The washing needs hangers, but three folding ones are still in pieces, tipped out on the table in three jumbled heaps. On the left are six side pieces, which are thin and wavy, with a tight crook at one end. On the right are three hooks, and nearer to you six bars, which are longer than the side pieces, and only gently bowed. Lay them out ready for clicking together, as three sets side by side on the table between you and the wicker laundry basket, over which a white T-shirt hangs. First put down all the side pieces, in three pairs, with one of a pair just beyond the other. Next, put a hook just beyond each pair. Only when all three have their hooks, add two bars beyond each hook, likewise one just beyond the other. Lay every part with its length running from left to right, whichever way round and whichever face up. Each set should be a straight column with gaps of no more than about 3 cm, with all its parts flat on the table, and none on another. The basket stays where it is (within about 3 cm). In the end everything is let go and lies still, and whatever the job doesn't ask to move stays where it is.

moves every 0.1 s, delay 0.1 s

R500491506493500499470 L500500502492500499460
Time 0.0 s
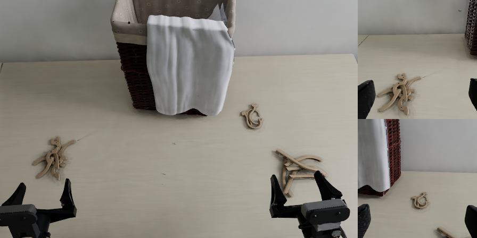C561 R567658301490515598599502510100 L418667296487527595599501513100

R501483512486501499470 L499500504484500499460
R501476519482501498483 L499501507478500498460
R500475524481501498500 L498502509476499498467
R499480529480501498500 L496504510476500501480
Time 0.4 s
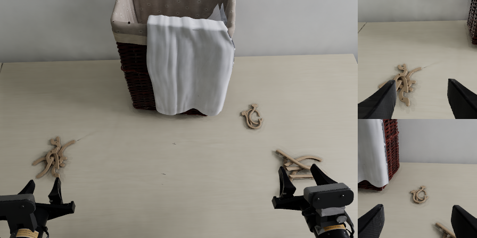C561 R567653305491530595600502508070 L418667298487543590599502514047

R499484532480501498500 L494505511477502505493
R498489536480502499500 L491507511478504508500
R498492538479502500500 L490508511478506511500
R498497541479503501500 L489509511479508511500
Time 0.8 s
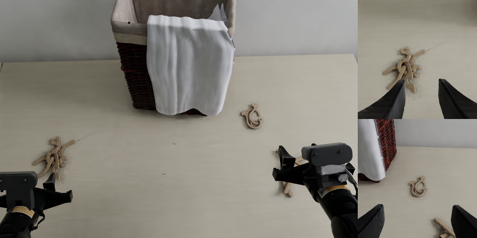C561 R566648317494554584600502506070 L415668302485565574599512509034

R498501542480503501500 L488509510480509510500
R499502529486502501500 L491507507486508508500
R499506528487503501500 L492508507487508506500
R499510532486503501500 L490510508486509505500
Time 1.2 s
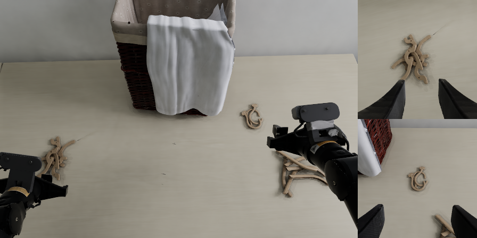C561 R565649328496568573600502504070 L412670304484575564597522498034

R499508529488503501500 L491508506487508504500
R499512530487503501500 L491509507487509504500
R500515531486503502500 L490510507486510503500
R500515529487503502500 L491510506488509503500
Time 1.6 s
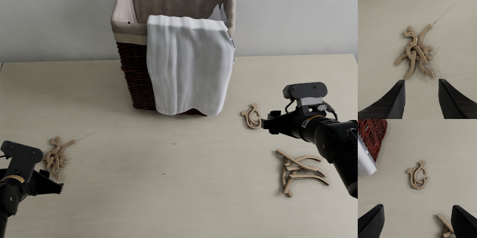C561 R564653338497579562600502501070 L409672307485583554595527485034

R499519528487503502500 L490512506488510502500
R499522529487503501500 L488514507487511501500
R500520526488503501500 L489512507488511500500
R500523525488504502500 L489514507488512499500
